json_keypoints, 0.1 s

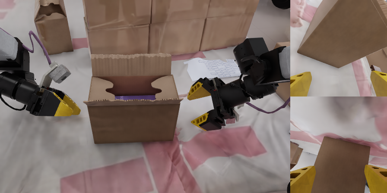R 268 -146 68, 16 74 -66, -96 -3 -27, 68. L 258 166 65, -24 -93 -28, -70 -3 71, 81. Camera -150 0 495, 74 -3 -68, -1 -100 3
{"right": {"points": [249.1, -234.6, 146.4, 310.4, -144.6, 79.7, 225.9, -147.5, 55.8]}, "left": {"points": [287.4, 277.3, 98.1, 222.6, 164.3, 100.6, 293.7, 167.3, 28.6]}}

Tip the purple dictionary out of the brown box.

{"right": {"points": [248.7, -234.7, 146.3, 309.6, -144.6, 79.4, 226.2, -147.5, 55.9]}, "left": {"points": [287.6, 277.7, 97.1, 222.9, 165.0, 99.1, 292.8, 167.9, 27.7]}}
